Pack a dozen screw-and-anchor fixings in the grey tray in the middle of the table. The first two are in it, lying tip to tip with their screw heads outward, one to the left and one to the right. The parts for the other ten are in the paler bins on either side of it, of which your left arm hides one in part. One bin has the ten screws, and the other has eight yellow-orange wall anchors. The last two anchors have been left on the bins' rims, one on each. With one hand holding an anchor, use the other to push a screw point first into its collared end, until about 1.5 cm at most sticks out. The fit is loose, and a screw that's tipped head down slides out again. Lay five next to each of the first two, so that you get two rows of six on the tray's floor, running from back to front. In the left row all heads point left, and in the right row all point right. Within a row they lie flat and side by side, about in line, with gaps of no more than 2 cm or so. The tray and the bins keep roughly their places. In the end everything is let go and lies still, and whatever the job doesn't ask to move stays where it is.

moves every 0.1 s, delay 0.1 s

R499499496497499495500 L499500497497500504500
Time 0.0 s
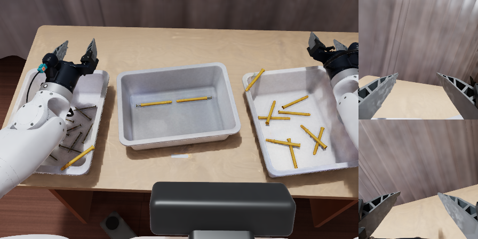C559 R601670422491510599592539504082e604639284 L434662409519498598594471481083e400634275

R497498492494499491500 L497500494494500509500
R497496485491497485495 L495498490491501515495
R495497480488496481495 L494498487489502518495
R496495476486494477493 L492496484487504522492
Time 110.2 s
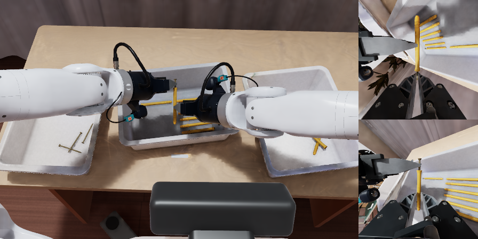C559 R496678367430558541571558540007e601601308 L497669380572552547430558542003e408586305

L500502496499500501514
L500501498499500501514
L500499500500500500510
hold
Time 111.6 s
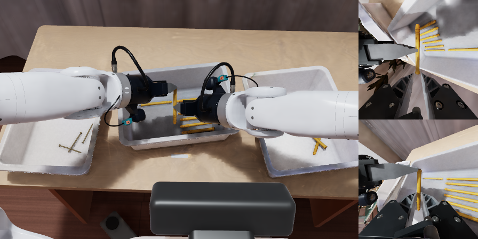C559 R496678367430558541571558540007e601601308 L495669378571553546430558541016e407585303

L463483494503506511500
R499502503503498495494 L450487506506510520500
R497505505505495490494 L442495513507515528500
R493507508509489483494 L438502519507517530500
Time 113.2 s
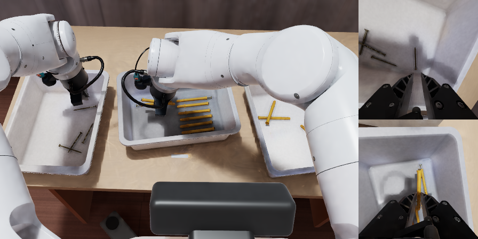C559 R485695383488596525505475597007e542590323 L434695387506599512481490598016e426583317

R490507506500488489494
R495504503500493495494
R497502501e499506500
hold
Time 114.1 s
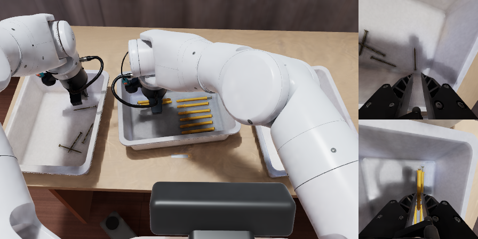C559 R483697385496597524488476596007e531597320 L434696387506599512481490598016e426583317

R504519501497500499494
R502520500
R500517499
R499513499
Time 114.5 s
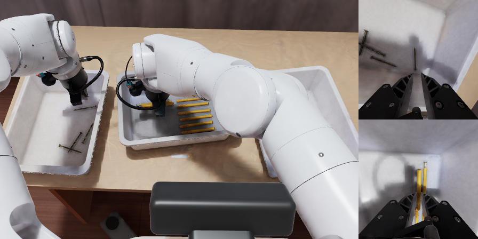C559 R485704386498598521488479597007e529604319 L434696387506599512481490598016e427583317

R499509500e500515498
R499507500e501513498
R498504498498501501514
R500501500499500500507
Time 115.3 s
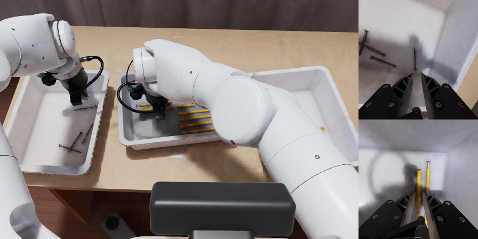C559 R484707385498598520488480597014e529608319 L434696387506599512481490598016e427583317

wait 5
R500490500
R501480500
R508464503500496500500
R515455504500492499500
R531451505499488499500
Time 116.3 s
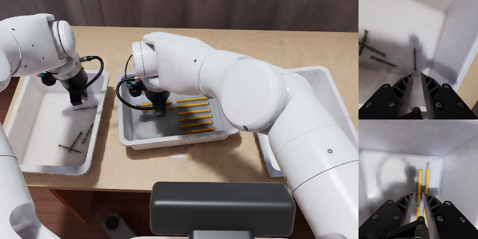C559 R485699384497598518483481597014e533600321 L434696387506599512481490598016e427583317

R543451505499485498500e543451507
R556458506499485498500e549457503
R557466504499485500500
R564476503499485499500
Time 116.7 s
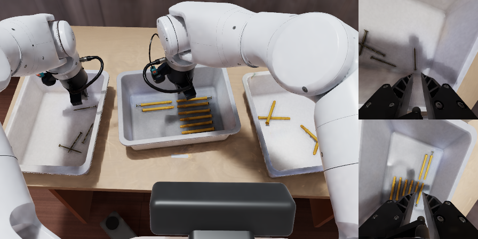C559 R502683384495599515460484590014e548582322 L434696387506599512481490598016e427583317

R566482503499484499500
R567489502499485499504
R566494502499485499500
R565501501499485499500
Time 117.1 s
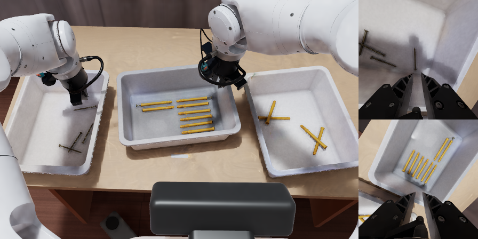C559 R524678384493599512440486579015e563574320 L434696387506599512481490598016e427583317

R565506501499485499500
R563515500498485500500e534512495
R560521501498486500500e532519497
R548530499498488501500
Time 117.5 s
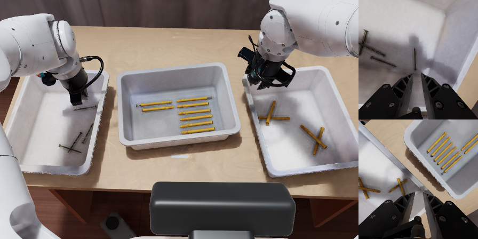C559 R552682384492599508419489558017e577575318 L434696387506599512481490598016e427583317

R538533498499489501500
R525529498499492500500
R517524498499495500500
R507513499
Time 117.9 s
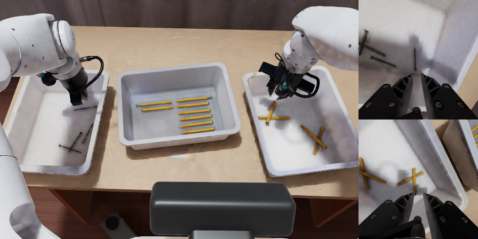C559 R566693384490599506411489545017e582583318 L434696387506599512481490598016e427583317

R503505499
hold
hold
hold
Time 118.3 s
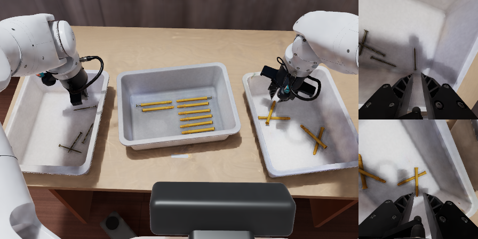C559 R567695384490599505411489544017e582586319 L434696387506599512481490598016e427583318

hold
R500509499500499500500 L499509499
R500518498 L498519498500499501500
R500524496499498500500 L498525498
R500524497 L500524498
R499519498 L500518499
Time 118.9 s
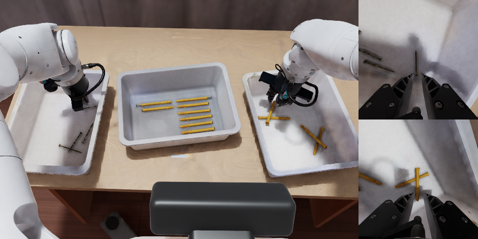C559 R567702383490599505410489542017e582590319 L433703387505599512481489598016e427587319

R499514499 L501513500
R500509501 L502508501
R500507500 L502507501
R500504500500500500483 L501504501501500499484
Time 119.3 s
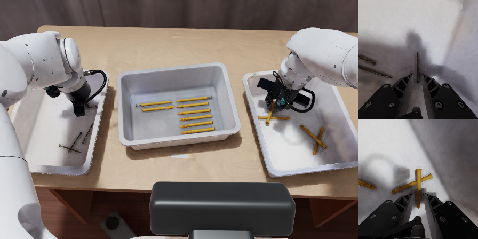C559 R567707383490599504410489542017e580594320 L433708386505599511481490598016e428591319

R500502501500500500483 L501502501501500499484
R499501501500500500494 L501501499500499499495
R499500500500500500494
R499493500500500500494 L501493499
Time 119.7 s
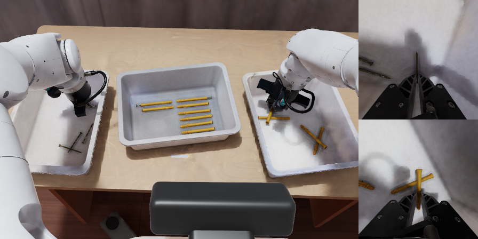C559 R567708383490599504410489542007e580594320 L433708387505599512481489598003e428592319

R499485500 L500486499
R500474502 L499474501
R501466503 L498468501
R501477503 L499478502
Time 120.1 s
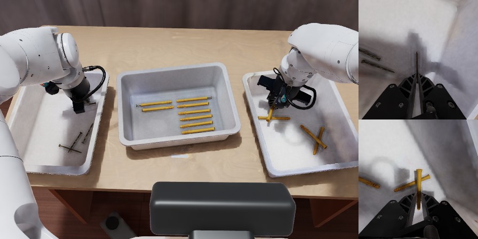C559 R567702382490599504410490542007e581591320 L433702386506599512480490597003e427588318

R501490503 L499492501
L498500498
L498500499
L498500500
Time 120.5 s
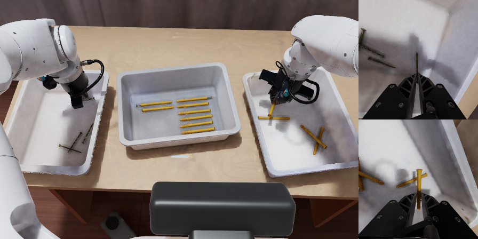C559 R567698383490599504410489542007e583587319 L433698387506599512480489597003e426584318

L498500500
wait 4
R498492500500506502494
R497483499500512504494
R493470500501520507494
R489462499500527510494
R483455497499531512494
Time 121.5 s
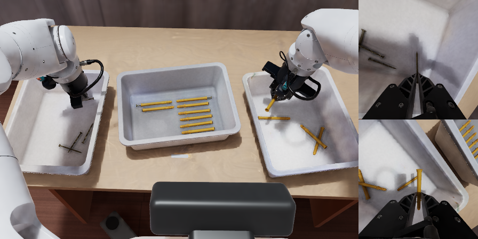C559 R564690382484598507424483562007e587581315 L433698387506599512480489597003e426584317

R479452496498534514494
R472454493496534515494 L502489500501497497498
R468458492494534516494 L504478500502493494497
R461464489493533516494e521494481 L509461503504488489497
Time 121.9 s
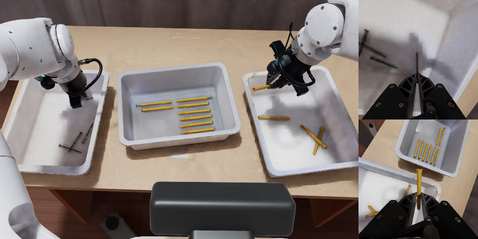C559 R554672379469594514469476592007e595573308 L433696386508599513477489597003e424582316

R459469488492532516494e521499483 L513450504505485485497
R454477486490531518494 L519441505505482482497
R453483485489531518494 L525437505504480480498
R452492483487530518494 L535438507503481479497
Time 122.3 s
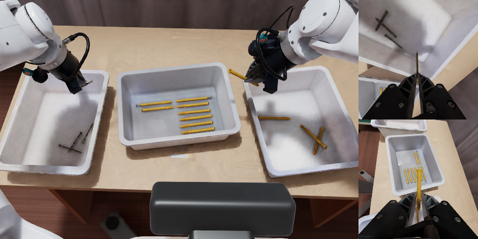C559 R536660375455587521522488597007e602572302 L438676387525595521452493587003e415573307

R451499481486529519494 L540441507503481478497
R451509481484528519494 L548449507501482477497
R452516481483526520494 L554455507500484477497
R457527482481525520494 L561468507499485477497
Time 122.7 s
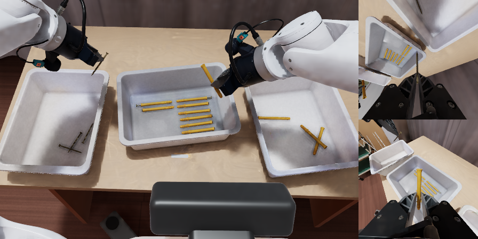C559 R516659370442576528561519577007e605580302 L455654390546583532429512569003e408570299

R461535483480525520494e497541511 L565478506498485476497
R468540487483520516494e493541512 L566498504495486476497
R473541490485514514494 L566511504494488476497
R479533498491507507494 L552528501494491480497
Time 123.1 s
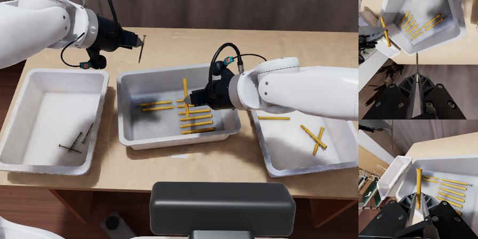C559 R501671366432566532572553545007e603593306 L481647393563565542424541551003e408574300

R481525502497502502494 L539537498495493483497
R487511503 L524533495496496491497
R495505499 L517525493498499498497
L510511495
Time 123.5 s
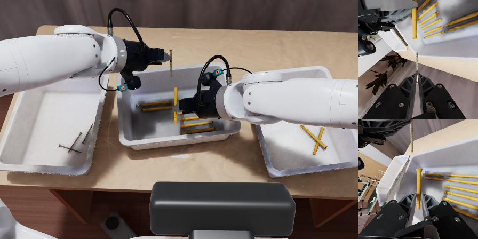C559 R496679367430564532571558540007e598599310 L494659393571555545429558541003e411583307

L506506493e497507499
L502502496e496506498
L501501497
L502501498
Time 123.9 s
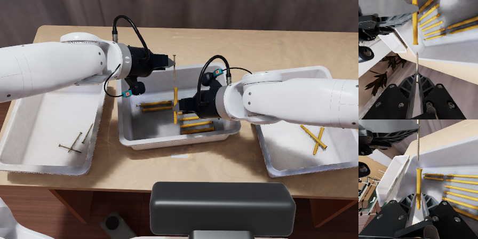C559 R496679367430564532571558540007e598599310 L496662391571555545429558541003e411585307

L502500499
hold
L502499500
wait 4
L501501499
L501502498501500500497
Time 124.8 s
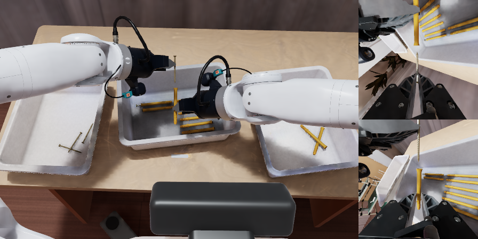C559 R495679367430564532571558540007e598599310 L496662390571555545429558541003e411585307

L501503497
L500504496
L498503496
L498503497
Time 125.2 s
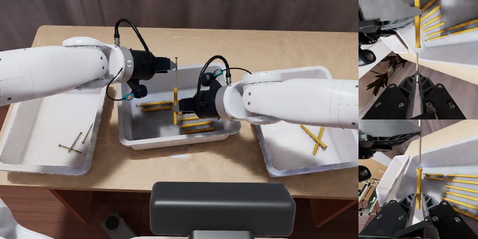C559 R495679367430564532571558540007e598599310 L497662389571554545430558542003e411585307

L498503498
L499503497
L498504497
L498503497
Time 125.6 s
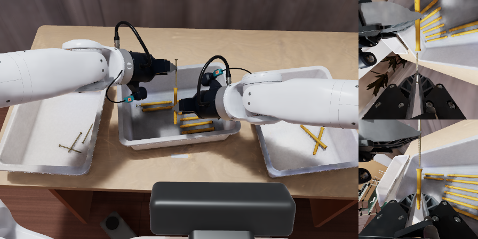C559 R495679367430564532571558540007e598599310 L497663388571554545430558542003e410586307

L498503497
L499503497
L499503498
L499502498
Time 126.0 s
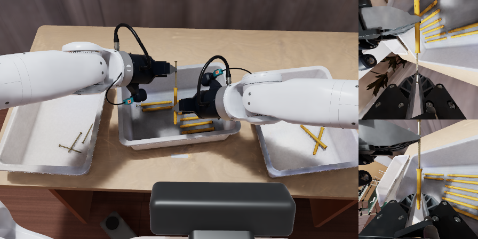C559 R495679367430564532571558540007e598599310 L497663388571554545430557542003e410586306

L499502498
hold
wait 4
L500502498
L500503496
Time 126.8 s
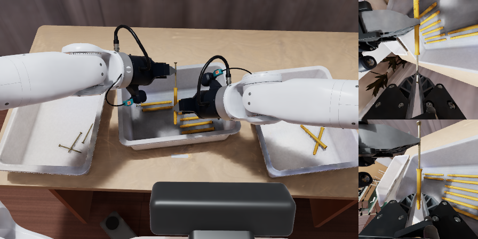C559 R495679367430564532571558540007e598599310 L497664387571554545430557542003e409586306

L500506493
L500507491
L500508489
L500508488
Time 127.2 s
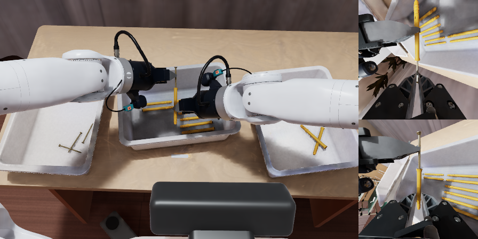C559 R495679367430564532571558540007e598599310 L497666384571554545430557542003e409587305

L500508489
L500508490
L500506492
L500505493
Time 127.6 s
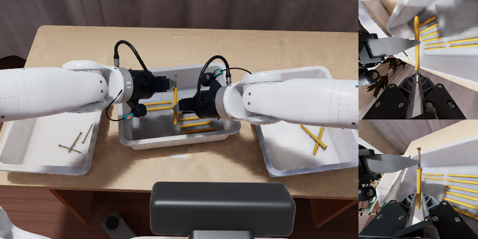C559 R495679367430564532571558540007e598599310 L497669380571554545430557542003e407587304

L500503497500499500514
L500502499500500500514
L500501499499500500510
hold
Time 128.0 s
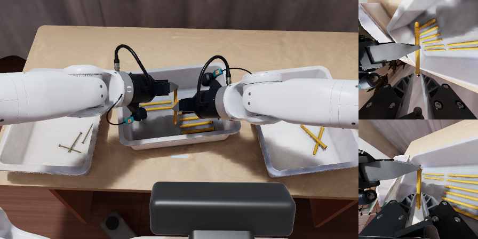C559 R495679367430564532571558540007e598599310 L497670379571554546429557542015e407588304

hold
hold
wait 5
L493494496
L485488491
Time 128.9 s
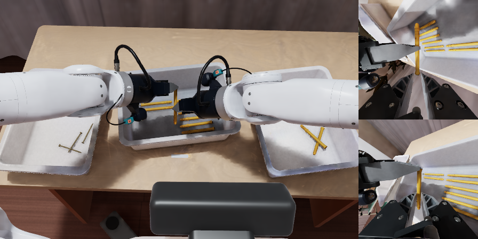C559 R495679367430564532571558540007e598599310 L496670378571554545429558541015e406587303

L471488487498500503500
L462490485496501507500
R498504502503496494494 L449498487493501512500
R497507504506493489494 L441506488490502517500
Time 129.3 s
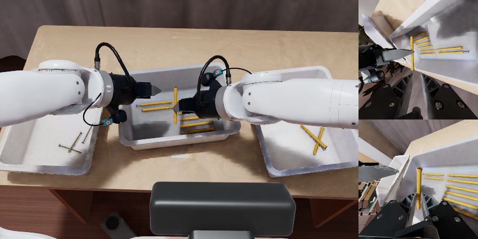C559 R496680367431565531572556541007e597599311 L483667372567563540426554539015e400584294

R493509506509488483494 L438512490489502519500
R492512508511484478494 L439513491489502518500
R489513510512478475494 L439518490488502518500e499498497
R488515511511475472494 L440521490488502518500e502498503
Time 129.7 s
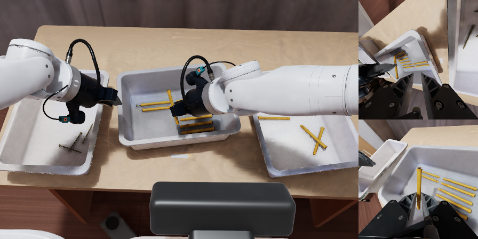C559 R494685369445579528574530560007e587595317 L458673367548584525414538535015e398580289

R487515512510474472494 L445527491488503518500
R486515512509472472494 L447532490487504518500
R487517512506471472494 L457535491488503516500
R487517511504471473494e429503502 L465536492489502515500
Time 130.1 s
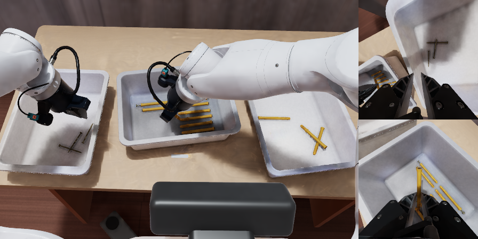C559 R491693374471593522549495587007e564590323 L436684363525597507408521533015e401579294

R486516512502471474494e425511495 L479531493491503511500e524499529
R486517510499471474494 L487525496494502508500e524499526
R487517509498474477494 L493514498497501505500
R486517507498478482494 L497505499
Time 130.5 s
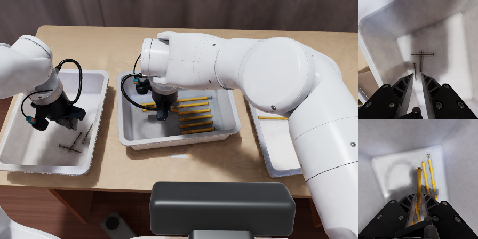C559 R489699379500599515505485599007e536596321 L428695361511599497407512534015e409579304

R490520502499488490494 L499501500
R491522498500496497494 Le509493506
R497517497 Le511491508
R499510498
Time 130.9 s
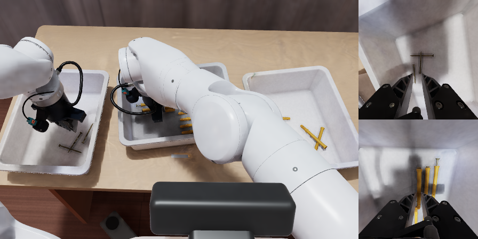C559 R486706381511598514488487598007e521612314 L427696361511599496407511534015e411578305

R499504498500500500514
R500501499500500500507
hold
hold
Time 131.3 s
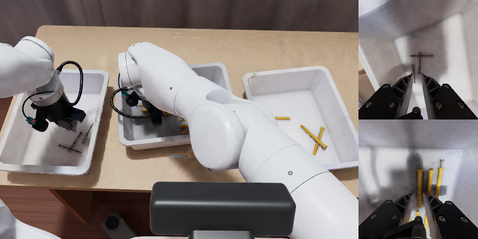C559 R486708380511598514487488598015e521615313 L427696361510599496407511534015e412578306

R501499501
hold
hold
hold
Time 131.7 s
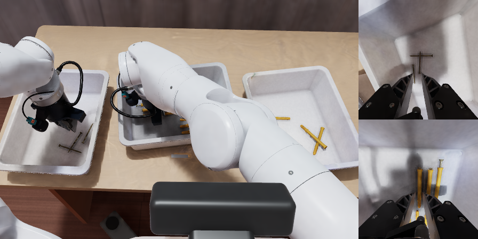C559 R486708380511598514488488598014e521614313 L427696361510599496407511534015e412577306

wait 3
R500490500
R501480500
R509465503500500500500
R515458503499501501500
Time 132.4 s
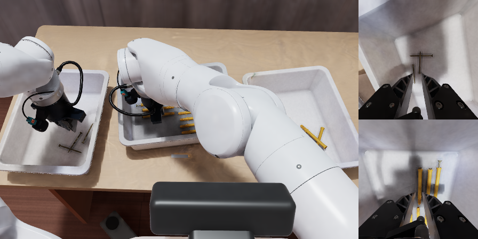C559 R486703379510599513488488599014e524606316 L427696361510599496407511534015e412577306

R532455504499502501500
R545457504499503502500e550448514
R556464503498503502500e558457511
R558472501498504503500
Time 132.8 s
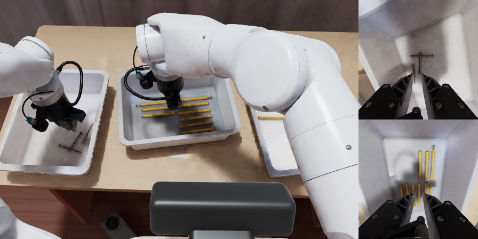C559 R499688379509599511490490599014e537586321 L427696361510599496407511534015e412577306

R562481501498504502500
R562486500498503503500
R565492501498504502504
R565496500498504502500
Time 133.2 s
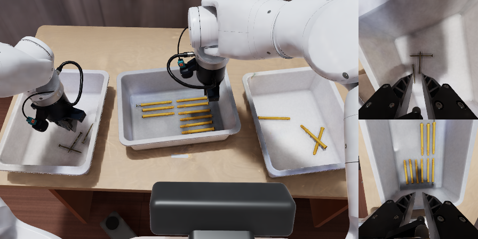C559 R523681378505600507495493600014e557575321 L427696361510599496407511534016e412577306

R564502499498504502500
R564507499497504502500
R562514499497503502500e539510494
R560519498498504501500e536515495
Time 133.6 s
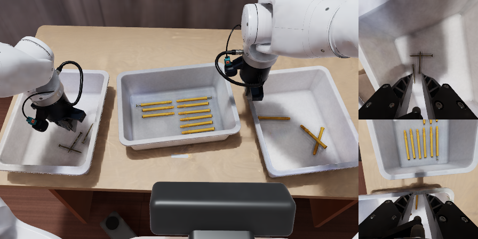C559 R548682378503600504499496600017e573573318 L427696361510599496407511534016e412577306

R549527496497504502500
R540530497497503502500
R527527497498502501500
R518524496
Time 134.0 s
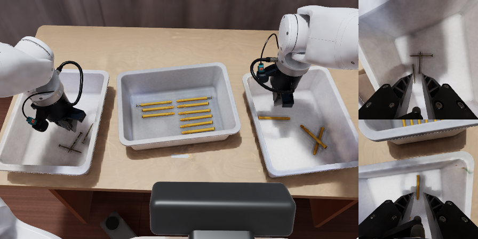C559 R566691377500600501503499600017e582579317 L427696361510599496407511534016e412577306

R508514498
R504506498
R501502499
R501502499
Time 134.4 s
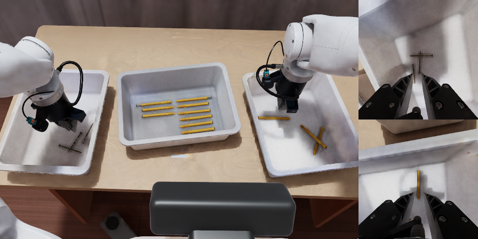C559 R569695377500600501504499600017e584583317 L427696361510599496407511534016e413577306

R501502499
R501502499
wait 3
R500509500499501500500 L500510501500501500496
R500518500 L500519503
R499524498 L500525501
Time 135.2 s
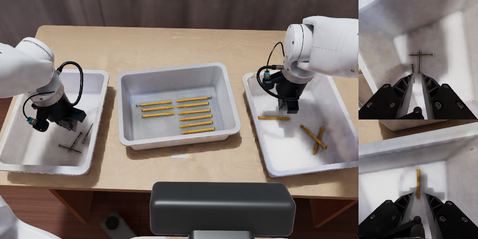C559 R570698377501600500504500600017e583585318 L427698362510599497407511534014e413579307

R498524499 L501524502
R498519499 L501519500e509511510
R497514499 L501514499e508507508
R497509500 L499510499
